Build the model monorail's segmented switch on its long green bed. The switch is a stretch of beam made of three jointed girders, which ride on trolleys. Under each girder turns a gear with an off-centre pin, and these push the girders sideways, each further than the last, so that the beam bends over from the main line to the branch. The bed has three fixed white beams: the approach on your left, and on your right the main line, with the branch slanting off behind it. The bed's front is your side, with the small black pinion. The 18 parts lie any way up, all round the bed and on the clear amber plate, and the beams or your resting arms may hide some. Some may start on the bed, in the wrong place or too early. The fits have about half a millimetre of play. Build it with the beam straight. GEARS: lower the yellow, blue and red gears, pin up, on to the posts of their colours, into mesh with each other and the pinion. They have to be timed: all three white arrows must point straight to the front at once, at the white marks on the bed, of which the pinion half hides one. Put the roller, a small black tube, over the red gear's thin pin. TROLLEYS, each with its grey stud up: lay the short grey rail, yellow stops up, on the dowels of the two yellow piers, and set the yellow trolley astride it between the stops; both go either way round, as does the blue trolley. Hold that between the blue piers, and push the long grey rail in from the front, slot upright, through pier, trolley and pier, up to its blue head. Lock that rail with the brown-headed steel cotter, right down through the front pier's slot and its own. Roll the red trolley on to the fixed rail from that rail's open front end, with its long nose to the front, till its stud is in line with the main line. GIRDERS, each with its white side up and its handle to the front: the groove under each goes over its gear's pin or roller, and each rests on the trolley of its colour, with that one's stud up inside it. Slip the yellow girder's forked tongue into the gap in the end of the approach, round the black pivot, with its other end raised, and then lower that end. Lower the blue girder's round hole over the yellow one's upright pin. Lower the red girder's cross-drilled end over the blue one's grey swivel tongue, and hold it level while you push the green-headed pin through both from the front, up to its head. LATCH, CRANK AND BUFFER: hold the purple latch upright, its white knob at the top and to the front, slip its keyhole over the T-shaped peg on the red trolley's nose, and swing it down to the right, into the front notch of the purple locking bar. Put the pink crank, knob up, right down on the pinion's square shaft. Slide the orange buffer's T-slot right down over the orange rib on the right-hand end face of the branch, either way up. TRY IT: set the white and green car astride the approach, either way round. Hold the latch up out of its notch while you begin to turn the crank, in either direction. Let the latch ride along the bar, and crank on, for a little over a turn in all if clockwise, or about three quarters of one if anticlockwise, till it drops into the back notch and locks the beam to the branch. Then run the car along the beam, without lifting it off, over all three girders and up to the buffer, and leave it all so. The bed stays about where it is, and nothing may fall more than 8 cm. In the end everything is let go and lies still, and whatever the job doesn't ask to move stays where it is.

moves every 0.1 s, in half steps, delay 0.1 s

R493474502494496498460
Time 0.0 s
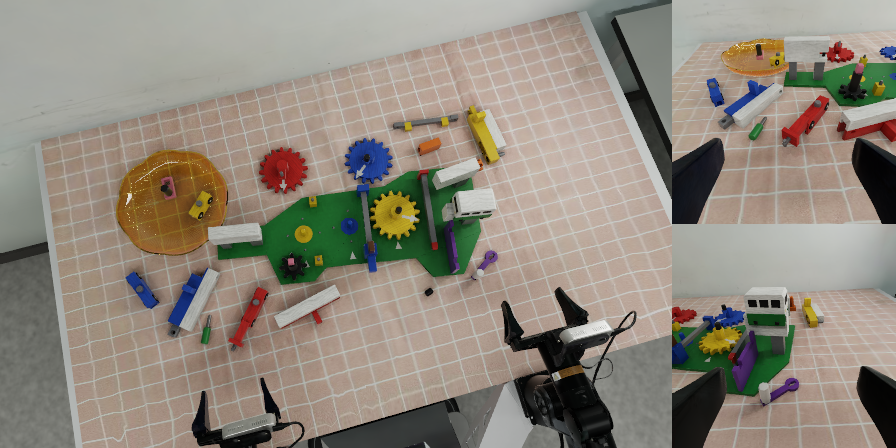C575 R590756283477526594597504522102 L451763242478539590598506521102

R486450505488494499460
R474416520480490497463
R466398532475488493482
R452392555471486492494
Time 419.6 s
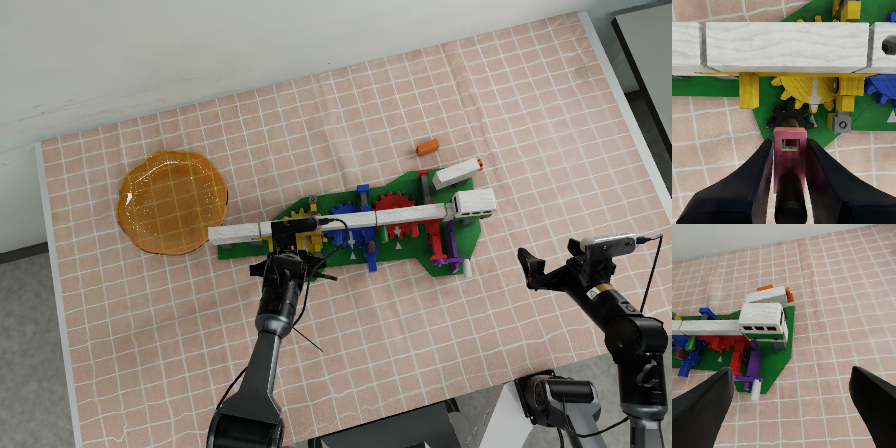C575 R590732301479569569598512517090 L475771303495597524599502511023

hold
L504502499501502498490
L506504500
L506506500
L504506501
L503504503
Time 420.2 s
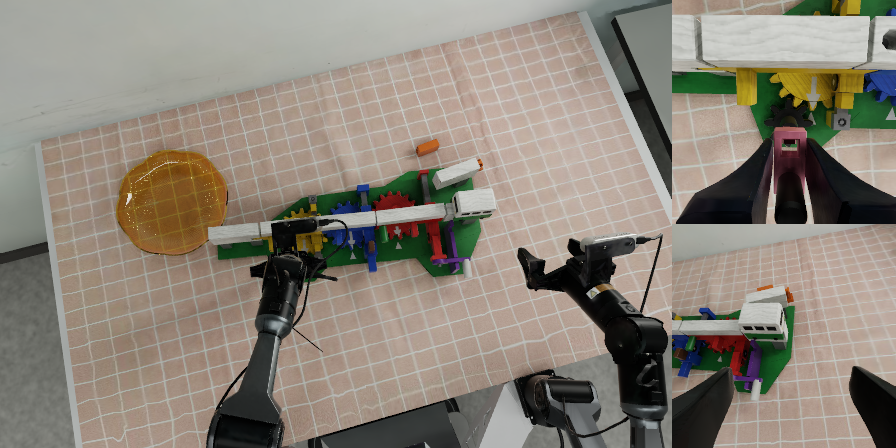C575 R590732301479569569598512517090 L475771302496597524599502511023

L503502505
L503500505
L503500505
L503502505
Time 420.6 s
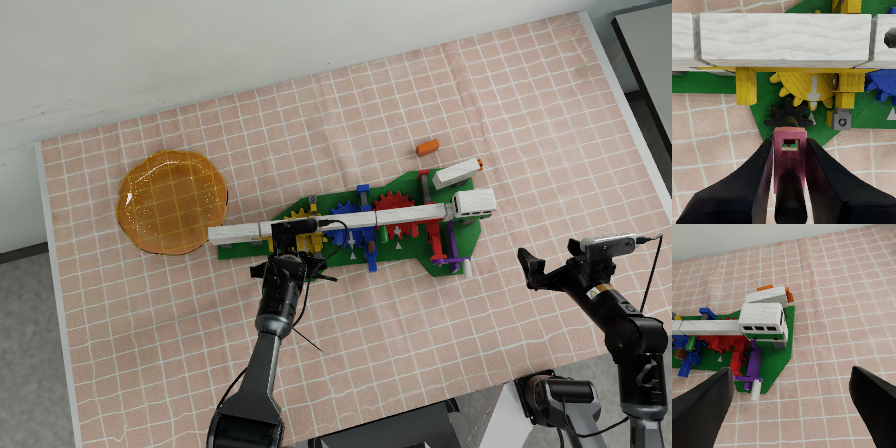C575 R590732301479569569598512517090 L475772302496597524599502511023

hold
hold
hold
hold
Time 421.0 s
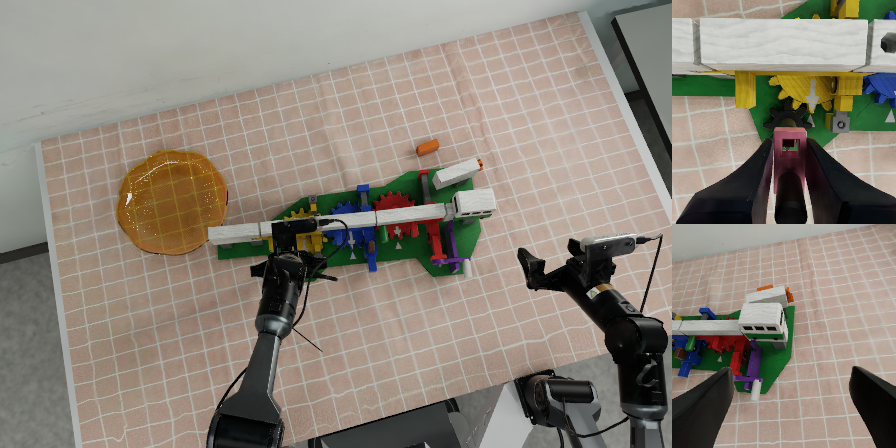C575 R590732301479569569598512517090 L475771303496597525599501511023

L500502500500502500490
L500504500
L500506500
L500506500
L500506500
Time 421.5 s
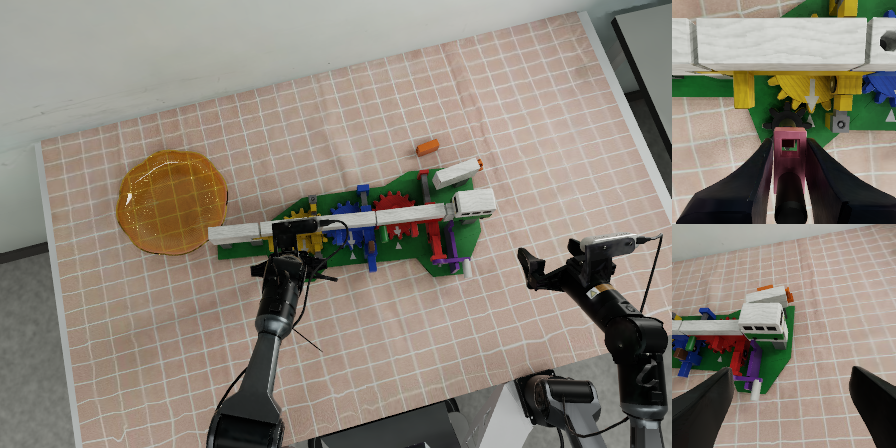C575 R590732301479569569598512517090 L475772303496597525600501510023

L500506500
L500508500
L500508500
L500508500
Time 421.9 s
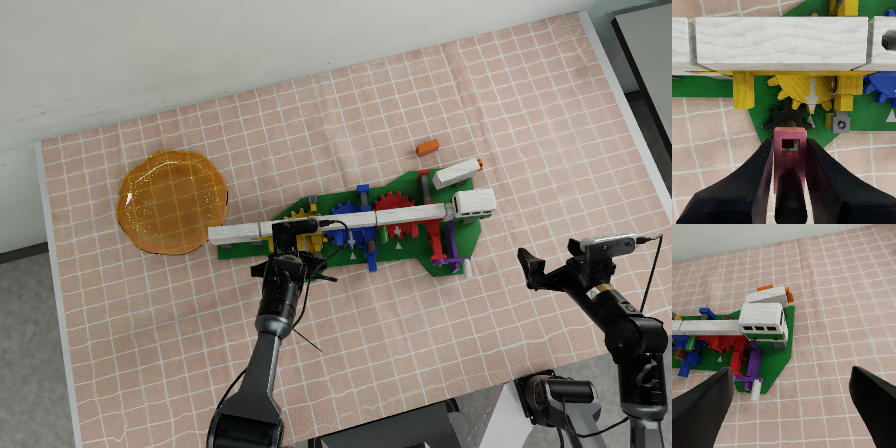C575 R590732301479569569598512517090 L475772303496597525600501510023

L500506500
L500506500
L500506500
L500506500
L500506500
L500504500
hold
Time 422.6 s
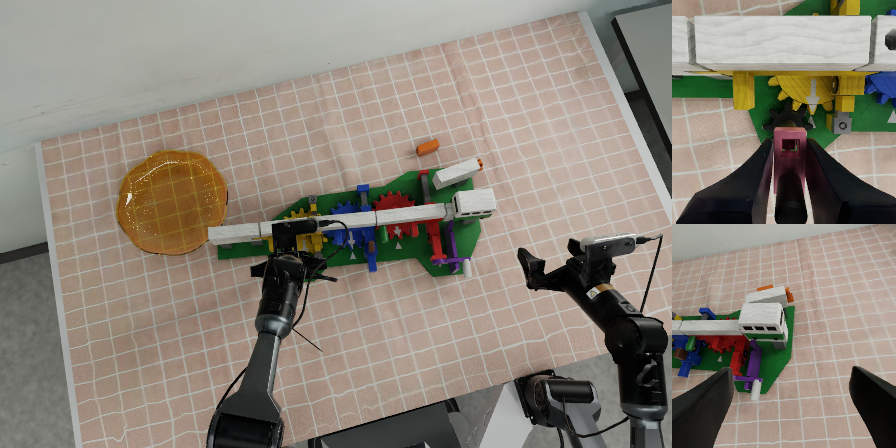C575 R590732301479569569598512517090 L475773303496597525599501510023

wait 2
L502506501502502501490
L502512501
L502516499
L502514499
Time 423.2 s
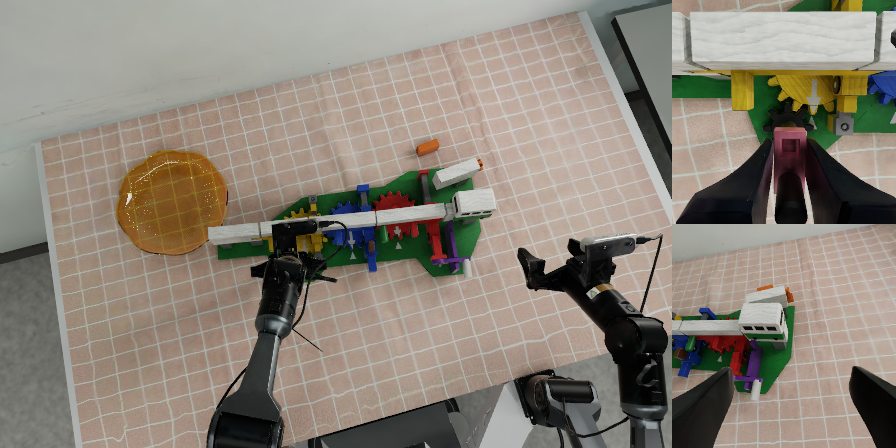C575 R590732301479569569598512517090 L475775303496597526600501510023

L502512499
L502512499
L502512499
L502510499
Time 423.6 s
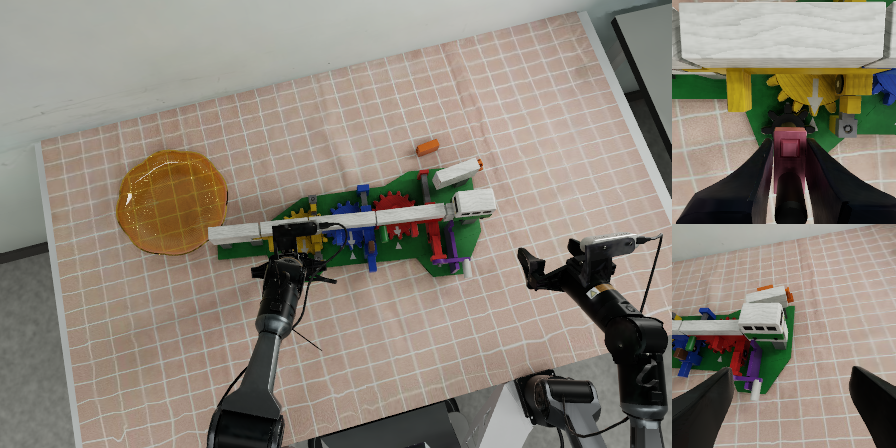C575 R590732301479569569598512517090 L475776303497596526600501510023

L502508499
L502508499
L502510499
L502510499
L502510499
L502508499
L502508499
R495492528496498499487 L502506499
R492484554494496498487 L501502498
R483482593491494495493 L501502498500502500518
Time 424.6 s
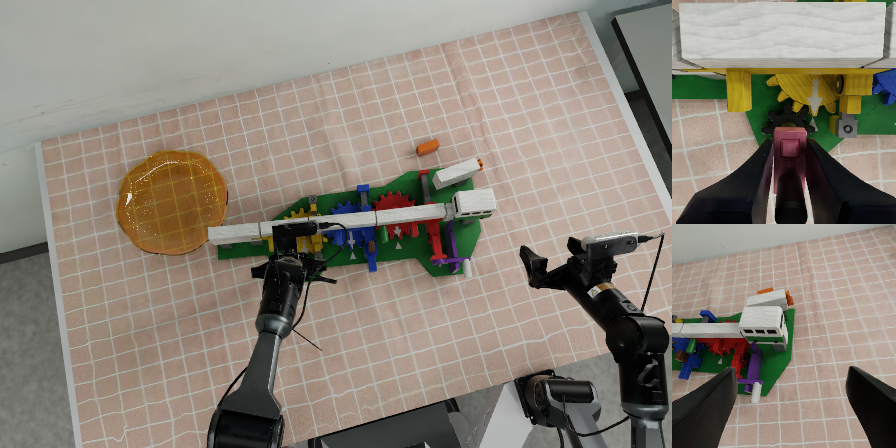C575 R589730303479568570598512518081 L475776303497596526600501510023

R478494618486492492500 L501504498500502500518
R468510641486492492500 L501504498500500500514
R461522651486492490500
R451542650486490490500 L500470494
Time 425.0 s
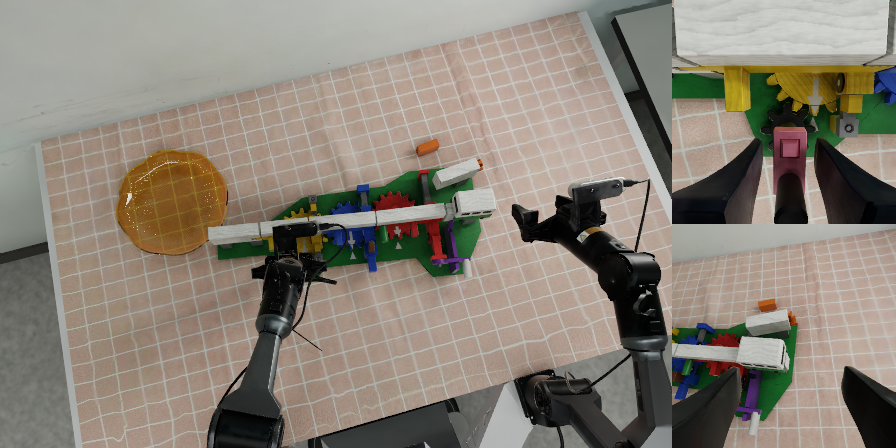C575 R585729323478575563597511521078 L475777303497596526600501509040

R445550649488490491500 L500442485
R438566639491492489500 L480406476503498497500
R433578631491492489500 L462378471508494494500
R428592619492492490500 L438362460513490491540
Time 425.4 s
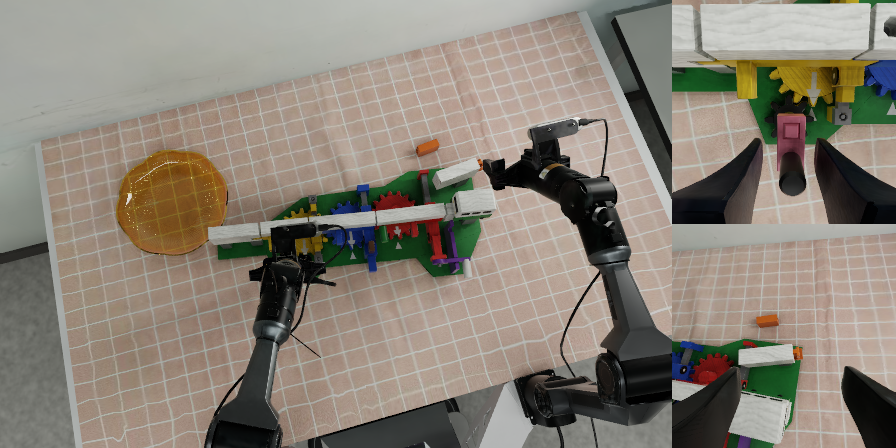C575 R576738347478580555596508526078 L474769300497597526600500510040

R426602613492492490500 L422358452517488490540
R428610597494492490500 L411374430523488490534
R429614585496492491500 L405390416529486491515
R437610566498494491500 L407416398532484496505
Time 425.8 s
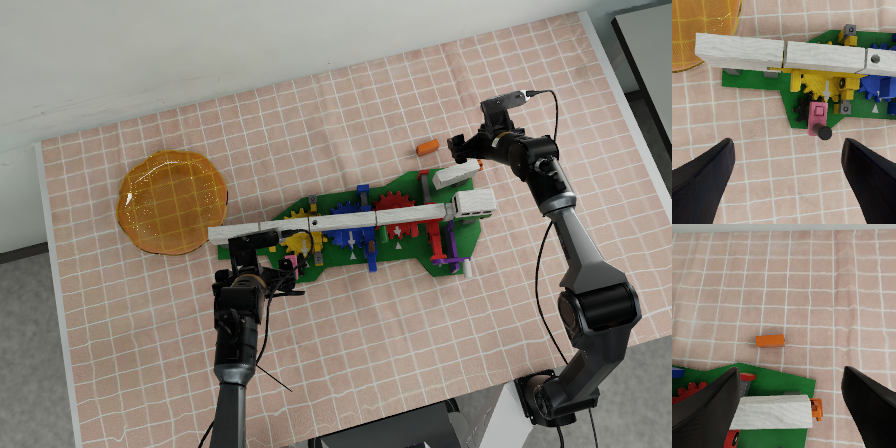C575 R564755364480585549595505531078 L461748292501593537598493516086

R442602555498494491500 L413432394535484499500
R454590539500494494500 L426446397538484504500
R461578529501496496500 L437454402539482509500
R474562518 L452466417534482511500
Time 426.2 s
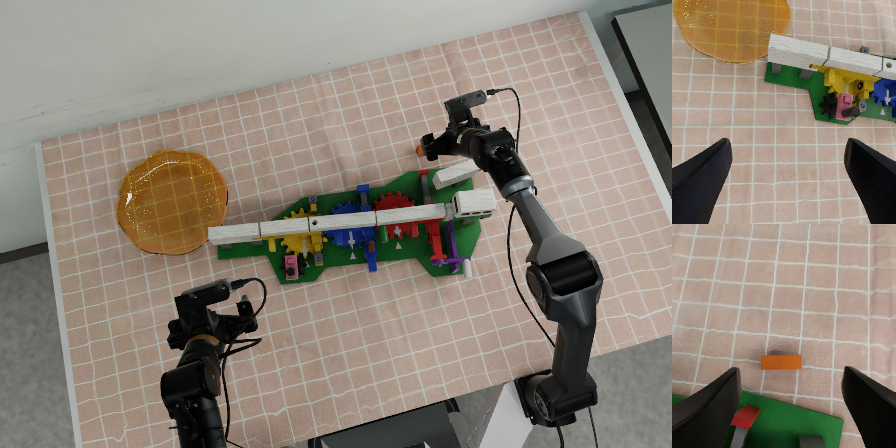C575 R554773371482587546594502534078 L447738274496584554596488525089

R485552510 L464474426530484512500
R492530506 L473482441525486513500
R495520503 L480486453522490512500
R498514499 L488488474514494508500
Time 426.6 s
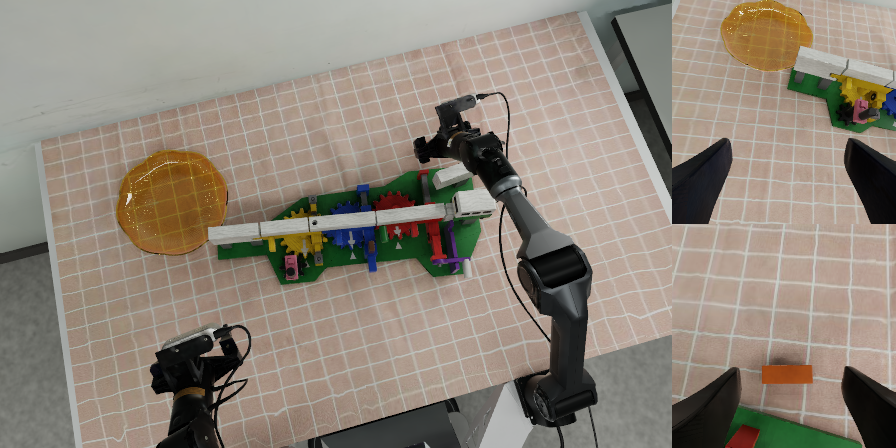C575 R552779373481586547594501534078 L440735261485574566594490532089

R498512499 L495490488507498504500
R499514498 L499490498
R497514497 L499492498
R499512498 L499492498
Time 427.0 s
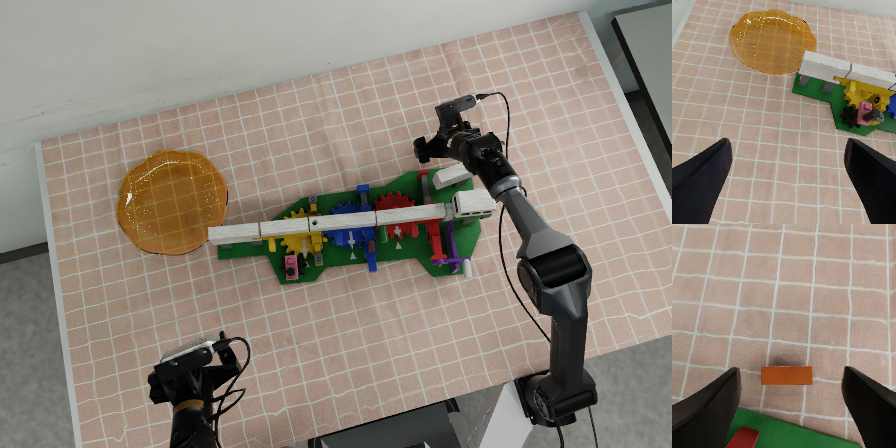C575 R552779373482586547594501534078 L440735260484572568594490533089

R498508499 L501492498
L501494498
L500494500
hold
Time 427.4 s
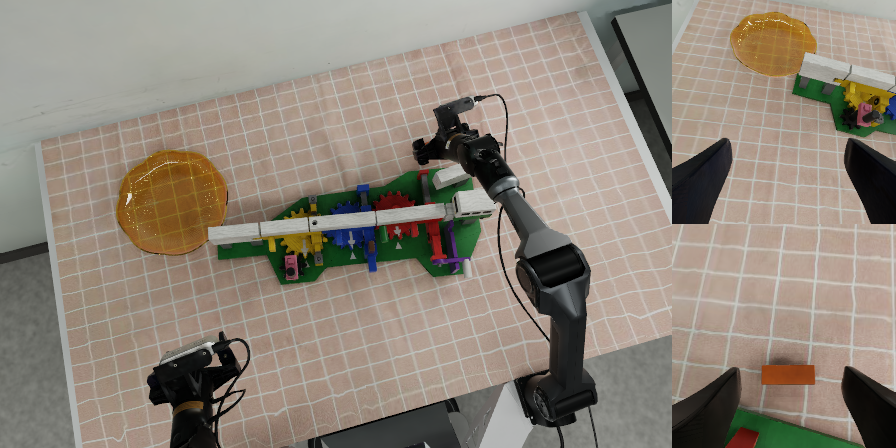C575 R552781373482586547594501535078 L440734260483571568594490533089

hold
R493510504502500501500
R485524508
R486532515
R489536518
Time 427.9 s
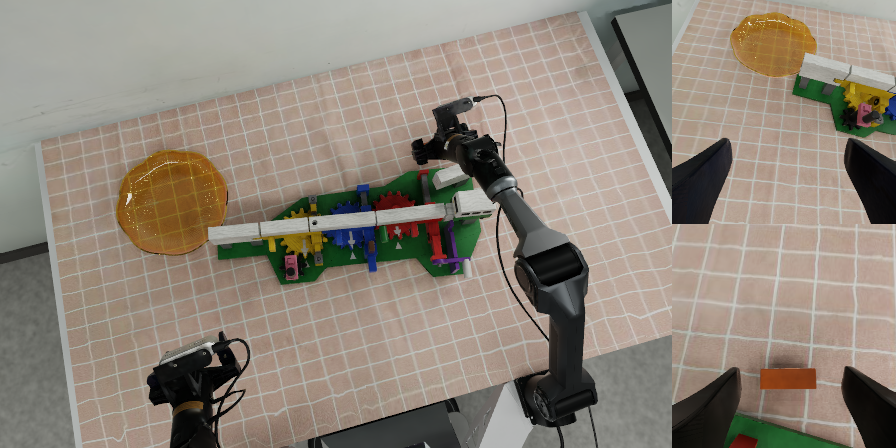C575 R552784374482586547594500534078 L440734260483571568594490533089

R491524518504500501500
R491514518
R494504515
R496500514
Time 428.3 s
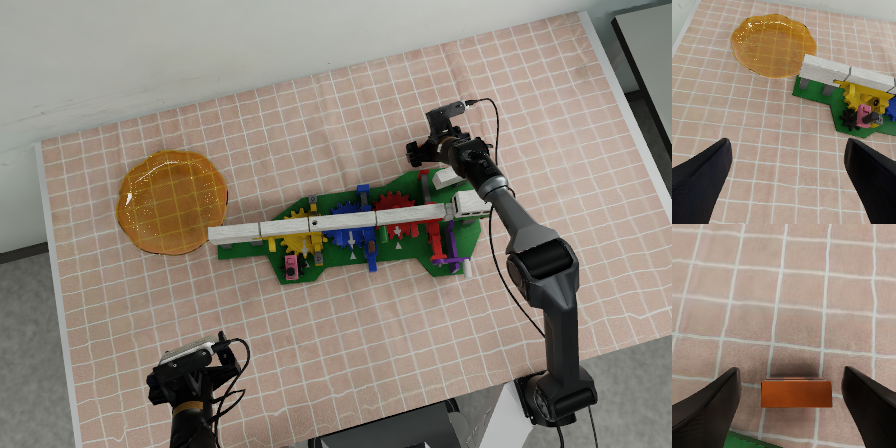C575 R550790375482586547594500535078 L440733260483571568594490533089

R497496510
R498494508
R498492506
R498492506
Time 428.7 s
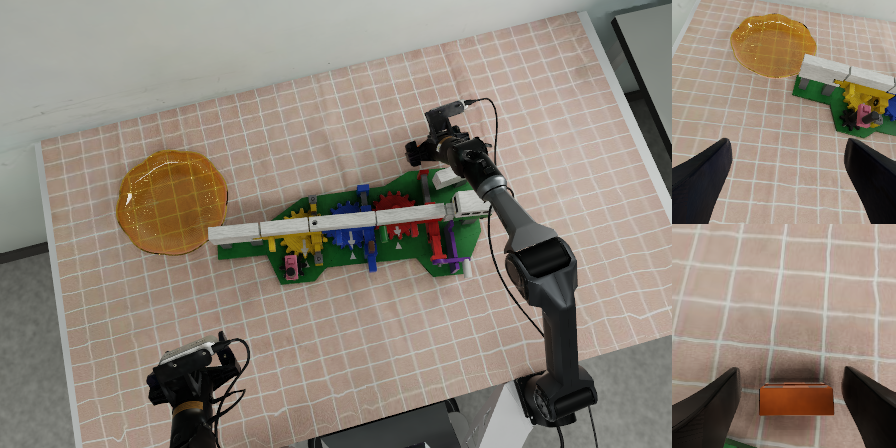C575 R549790376482586548594500535078 L440733260483571568594490533089

R498492506
R498492506
R499496502500500500460
R500500500500500500460
R501502498498500499460
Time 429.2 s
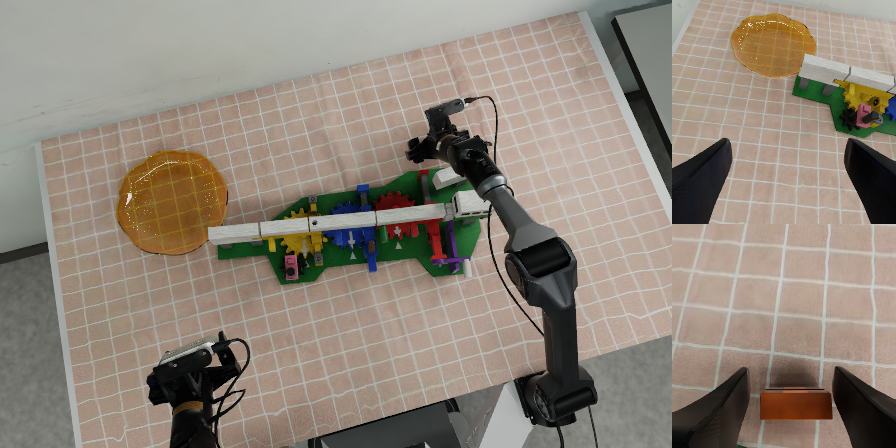C575 R549789377482585549594500535056 L440733260483571568594490533089

R501502498498500499460
R501502498498500499460
R501502498498500499460
R501502496
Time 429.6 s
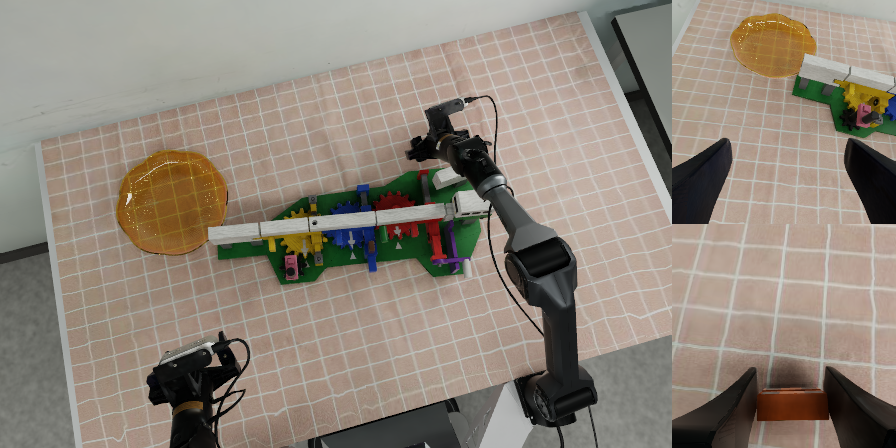C575 R549789377482585549594500535049 L440733260483571568594490533089

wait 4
R501474498
R501446498
R521410491498508499490
R541376486499518502490
R569358475498532501490
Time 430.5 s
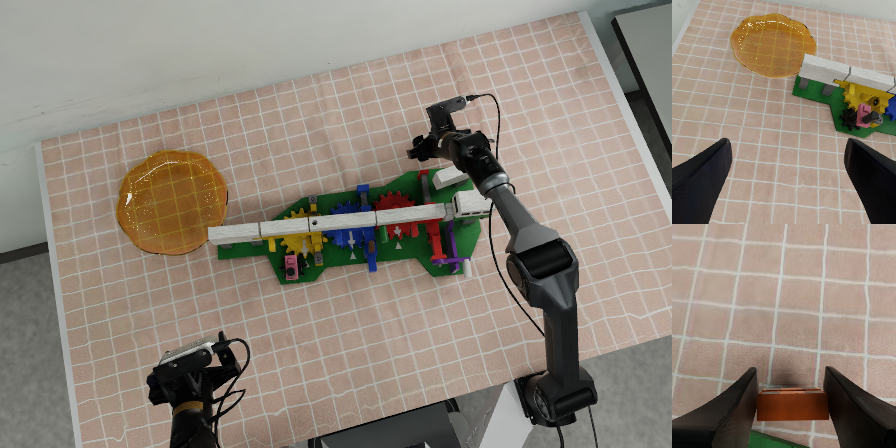C575 R550783375484588545594501533049 L440733260483571568594490533089

R592356467496542501490
R616380455494556500490
R630404448494568500490
R637442444494576498490
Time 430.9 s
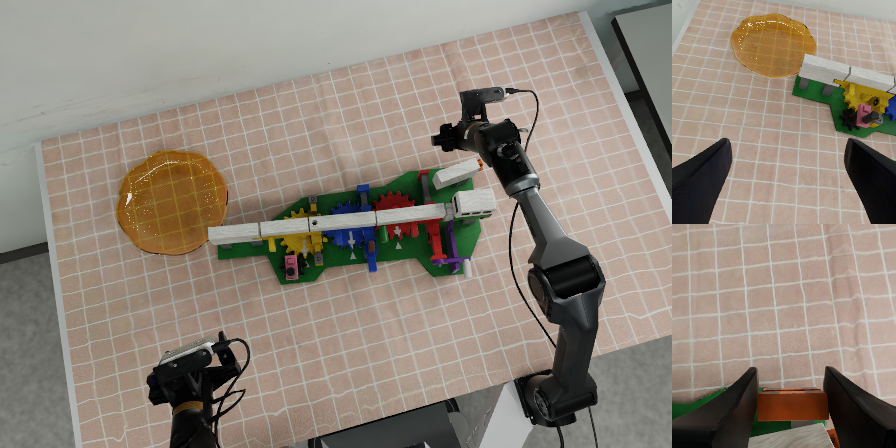C575 R564762369495589545600501509049 L440733260483571568594490533089

R641470445497580497490
R640502449501582496490
R637518454505582495490
R625548467510574492490
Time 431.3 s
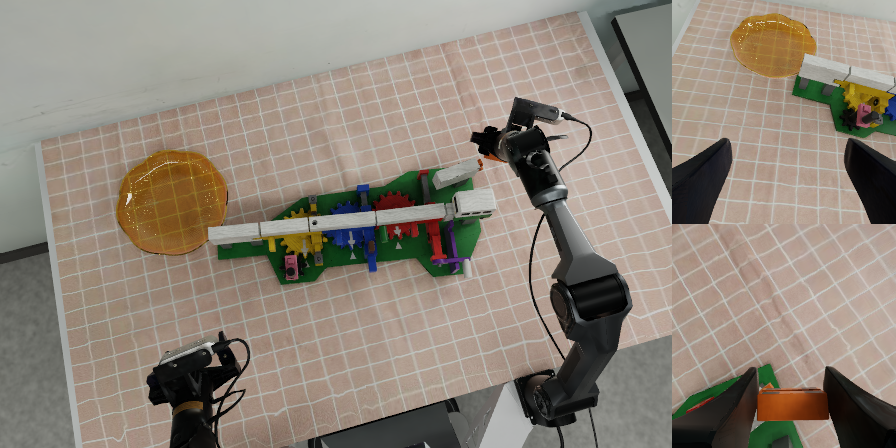C575 R585758361517590539594498465049 L440733260483571568594490533089

R613572481515568492490
R586584494518552495490
R564590503518540496490
R542588505513524499490
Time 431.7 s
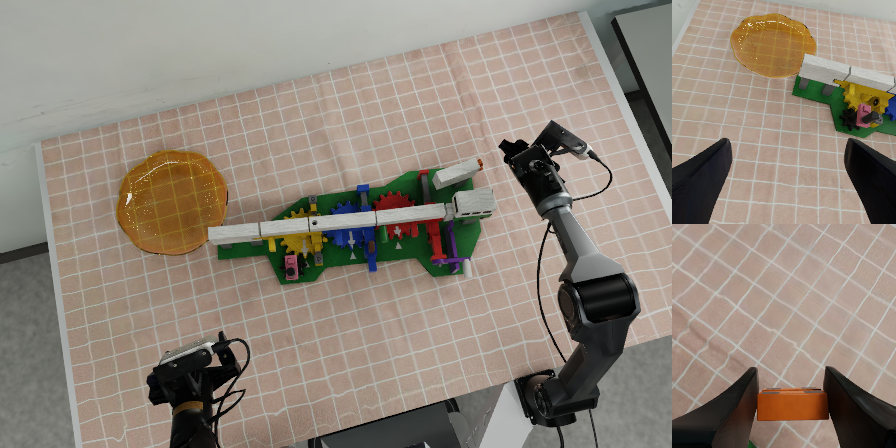C575 R603772357537586534572496431049 L440733260483571568594490533089

R528582503508516500490
R517566505506508500490
R509552505
R505530505
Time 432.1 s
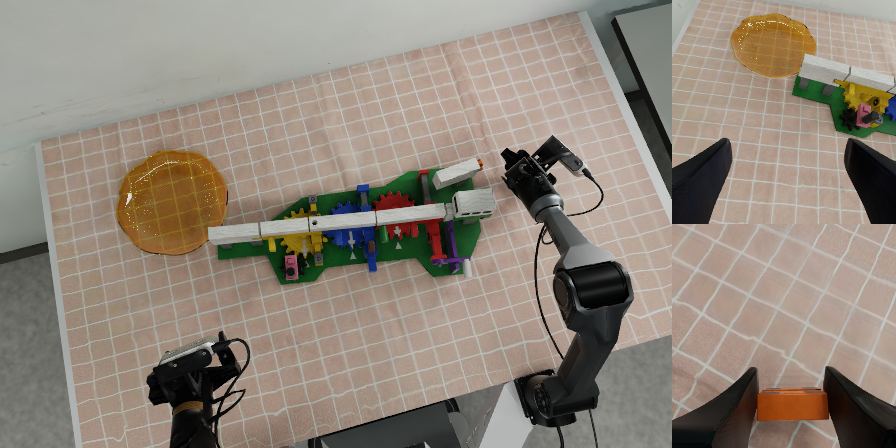C575 R607784357540585534566498425049 L440733260483571568594490533089

R503516505
R503506503
R504504501
R504504501
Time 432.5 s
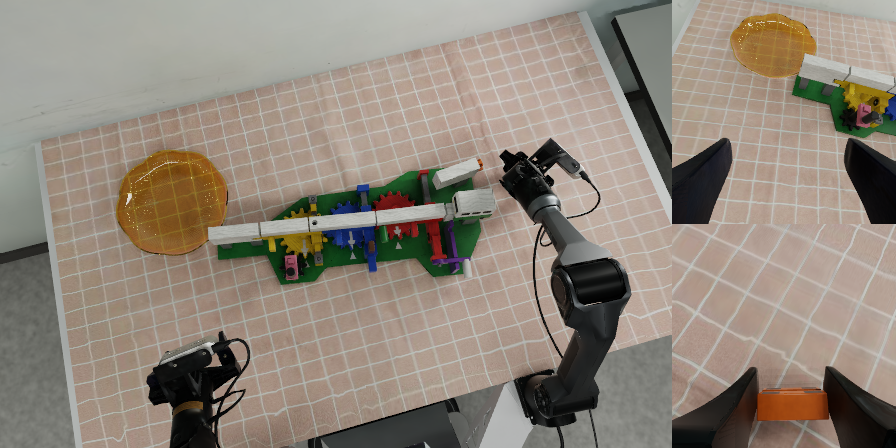C575 R607785357541585534566498425049 L440733260483571568594490533089

R504504501
R504504501
hold
hold
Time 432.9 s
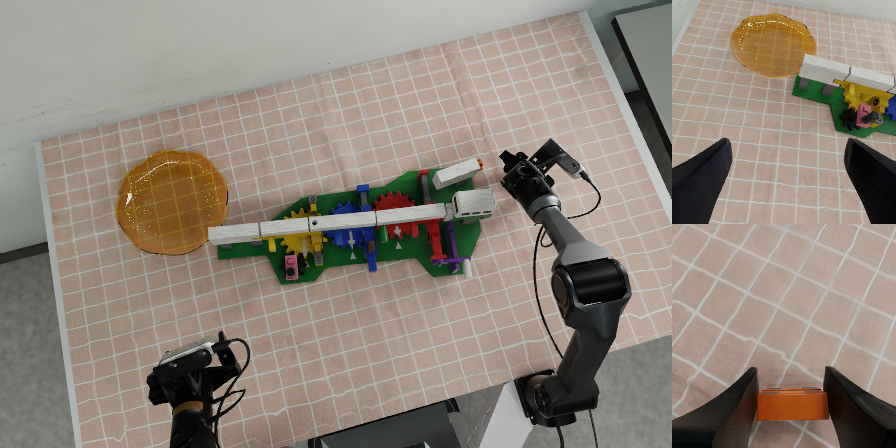C575 R607786357540585535567499426049 L440733260483571568594490533089

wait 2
R498504499
R498508501
R498512501
R496514501
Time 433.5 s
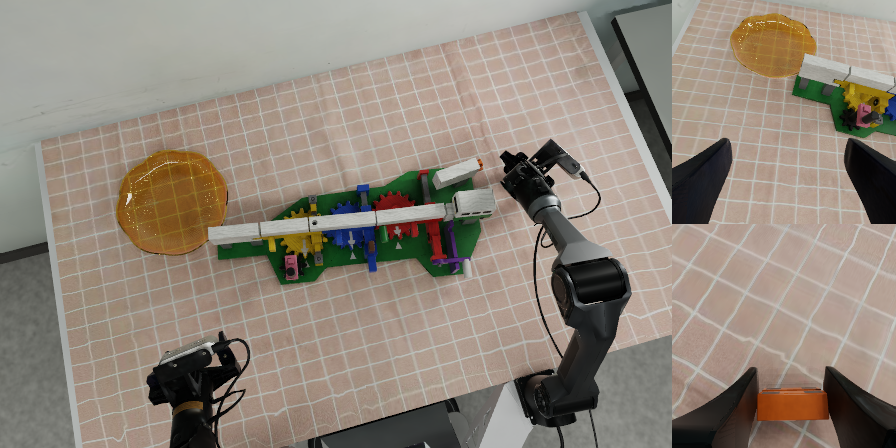C575 R607786357540585535567499426049 L440733260483571568594490533089

R498512501
R498512501
R496508501
R496506499
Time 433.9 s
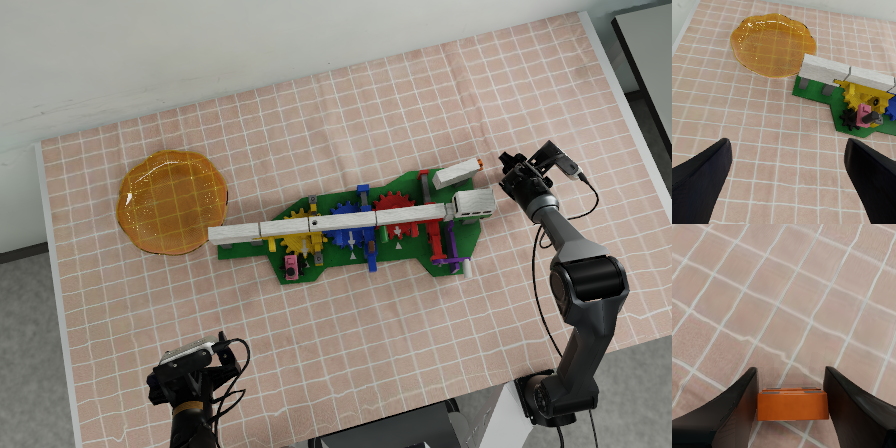C575 R607789357540585535567499426049 L440733260483571568594490533089

R496502499
hold
hold
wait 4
R498502499500498500526
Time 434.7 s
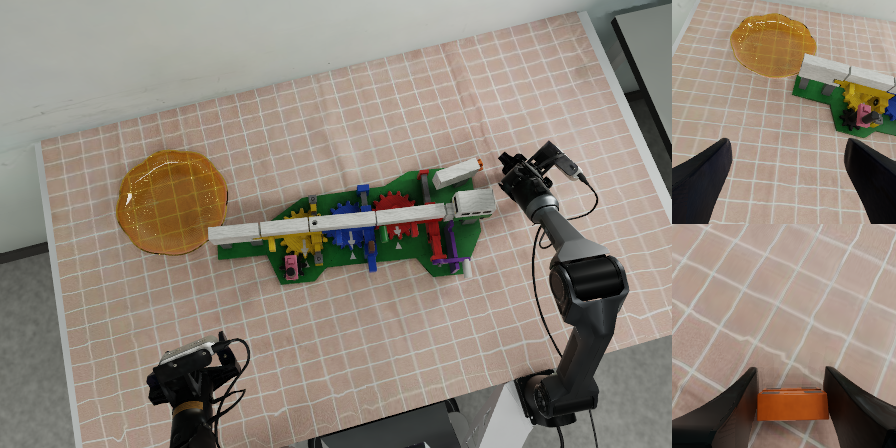C575 R607789357540585535567499426049 L440733260483571568594490533089

R498502499500498500526
R500502500499498502520
hold
hold
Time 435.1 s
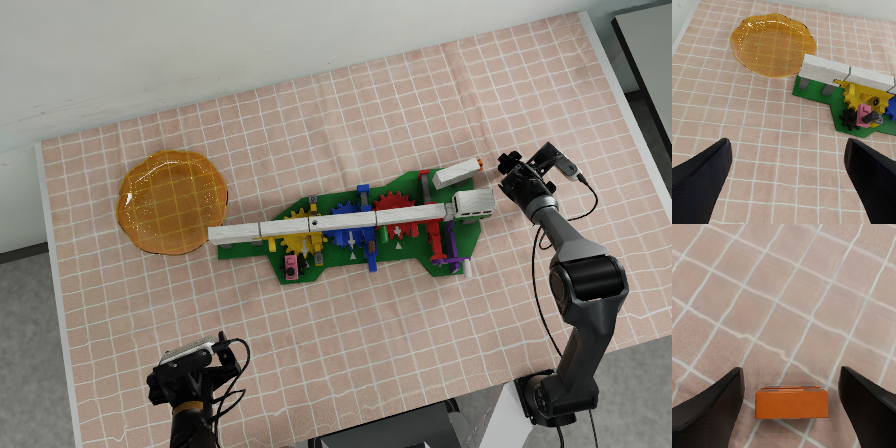C575 R607789357540585535567499426073 L440733260483571568594490533089

hold
hold
hold
hold
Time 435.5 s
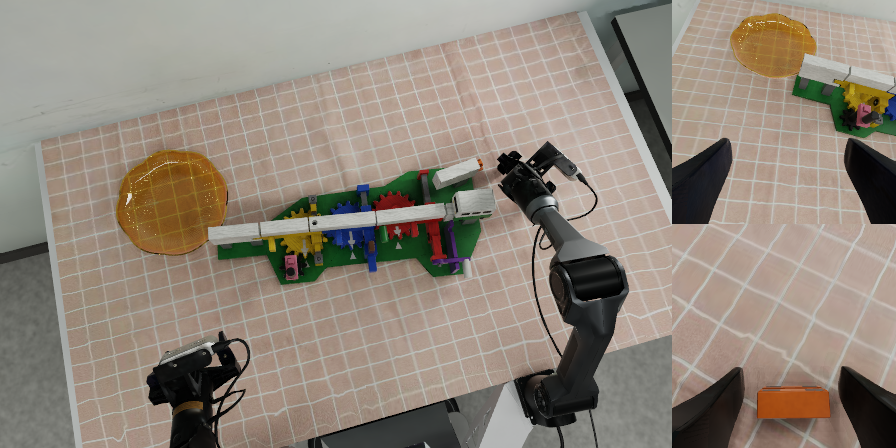C575 R607789357540585535568499426073 L440733260483571568594490533089

R492474492
R482452483502504499500
R490438462498514508500
R503434443491526516500
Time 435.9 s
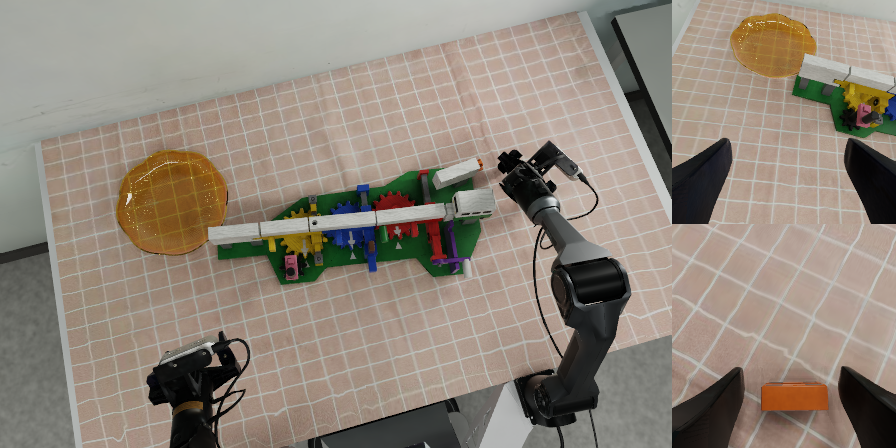C575 R605786356539585536567501426073 L440733260483571568594490533089

R510444424483536533471
R518452412477544546471
R511474420479548554484
R500492432482550557500
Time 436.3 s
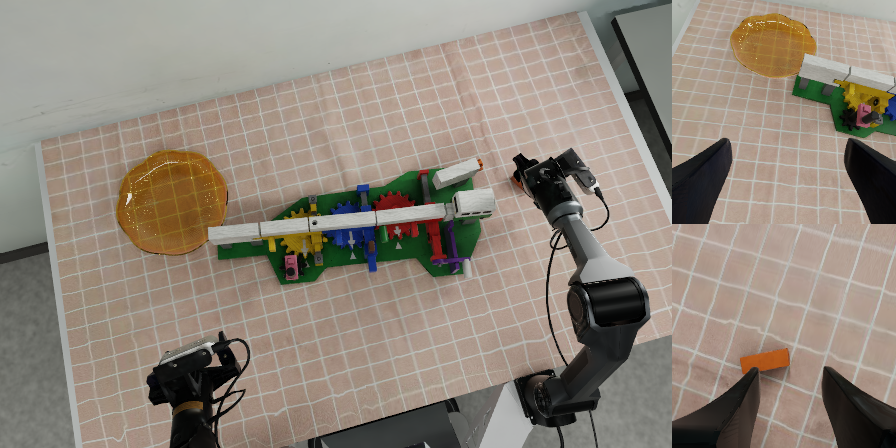C575 R607776344524595519547506412045 L440733260483571568594490533089

R489508449488550559500
R485516457491552558500
R485514465493552556500
R483508472495554557500
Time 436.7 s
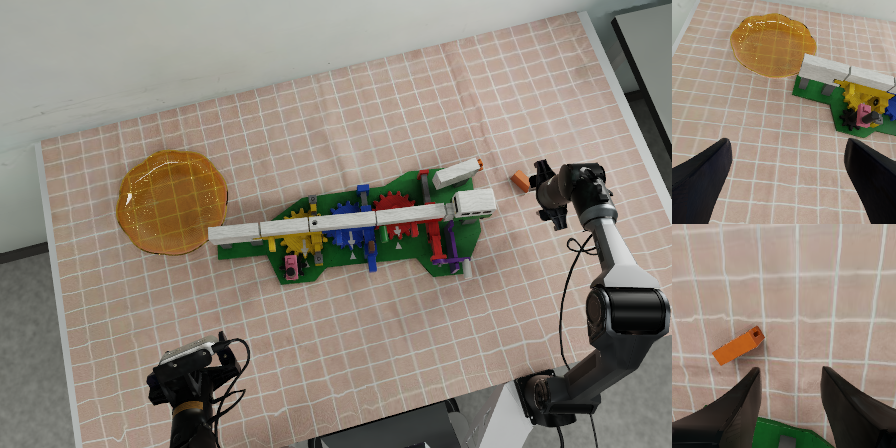C575 R606778338497599511515511402045 L440733260483571568594490533089

R483496487499554556500
R485488496501556556500
R490480506504556555500
R495474511506556555500
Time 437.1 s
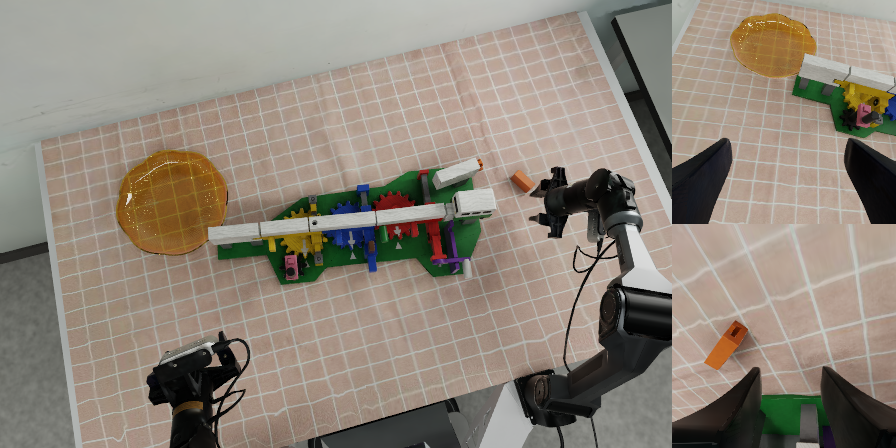C575 R605777337470594515480509403045 L440733260483571568594490533089

R502480523509554552500
R506490533511552551500
R512508540511548542500
R517528544510544538500
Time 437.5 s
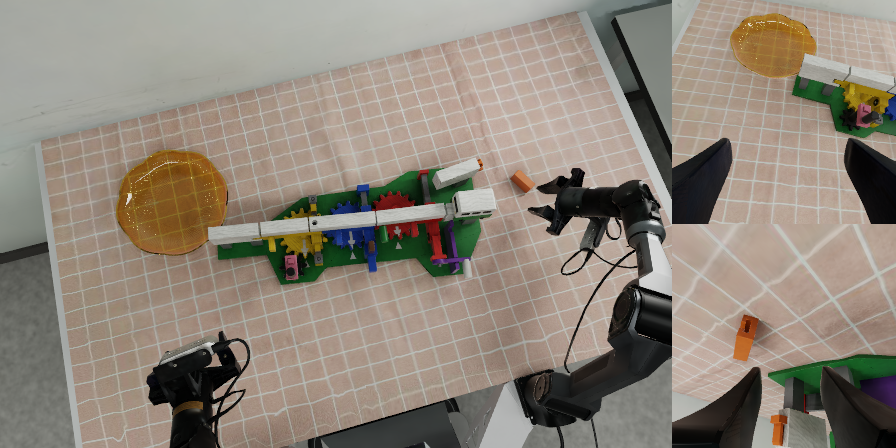C575 R606774341454584530453505412045 L440733260483571568594490533089

R523538537509540529500
R527538530506536524500
R525530521504530518500
R522524516503524513500
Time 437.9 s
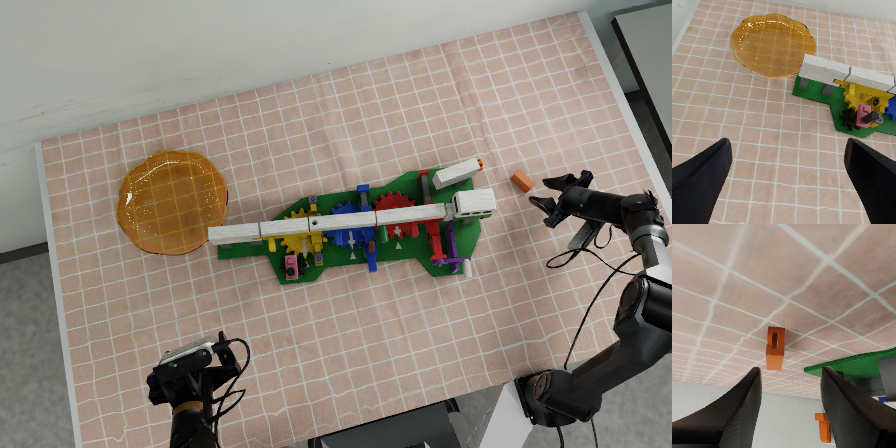C575 R611779347450574545434501425045 L440733260483571568594490533089

R514516508502514509500
R506510502500508506500
R501508498
R499508498
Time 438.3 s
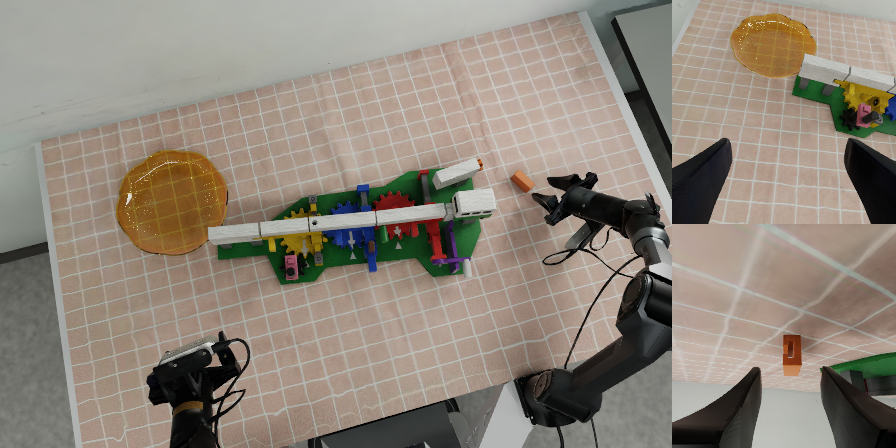C575 R613781349451572550428500431045 L440733260483571568594490533089

R499506498
R499506496
R499506496
R499504498
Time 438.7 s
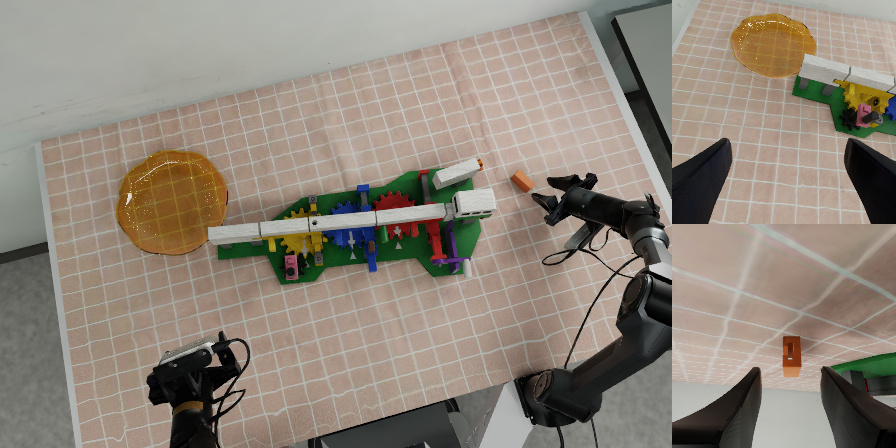C575 R613782348451571550427499431045 L440733260483571568594490533089

hold
hold
hold
R489510509500498500500
R478522519
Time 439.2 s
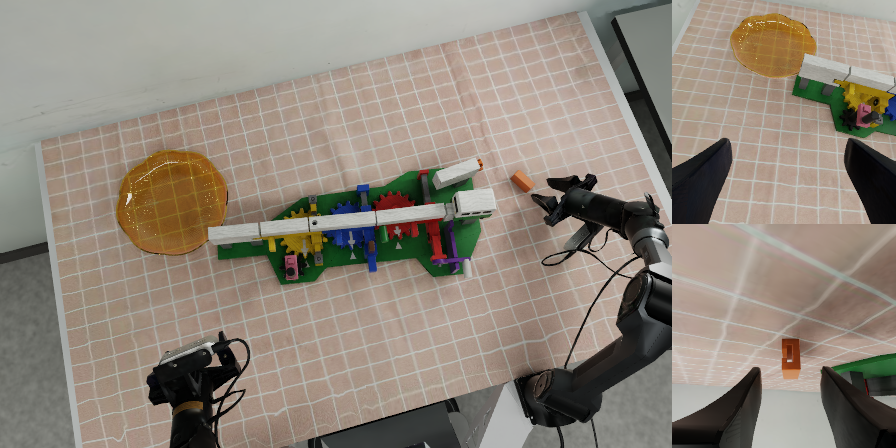C575 R613782348451571550427498431045 L440733260483571568594490533089

R475526524
R473524530
R480516528
R485512525
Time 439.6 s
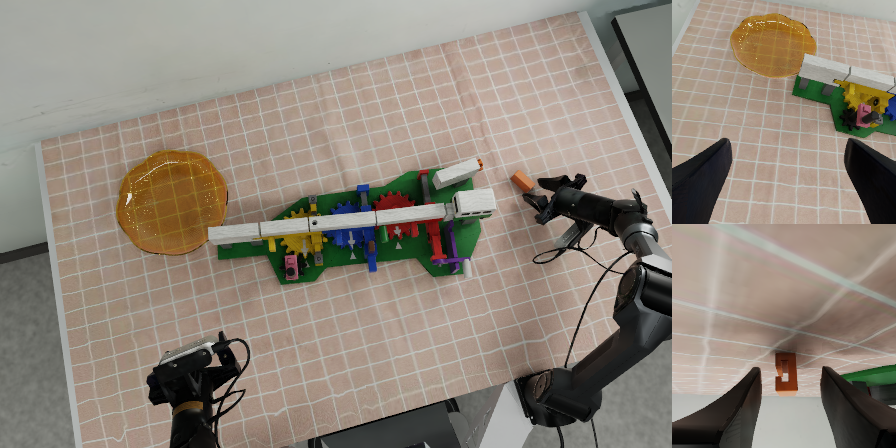C575 R609788351450572549427496431045 L440733260483571568594490533089

R490506520
R493502517
R496498514
R497496512
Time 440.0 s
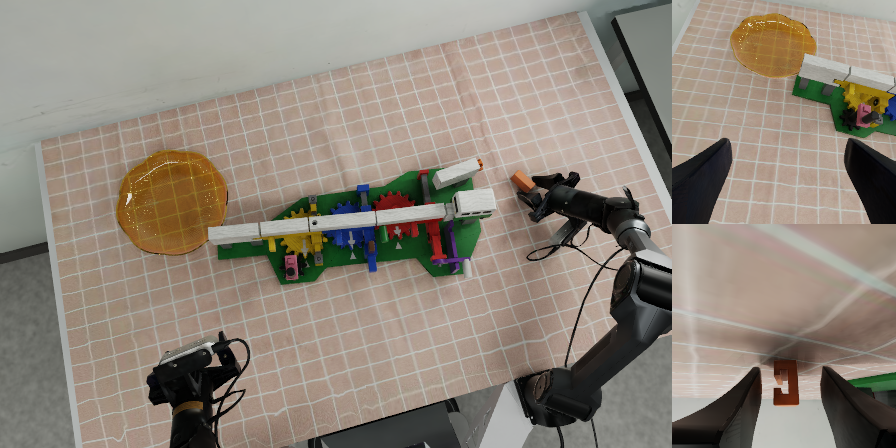C575 R608790352450572549427496431045 L440733260483571568594490533089

R497496510
R497494510
R498494508
R498494508
R498496508502498499460
R499496504502498499460
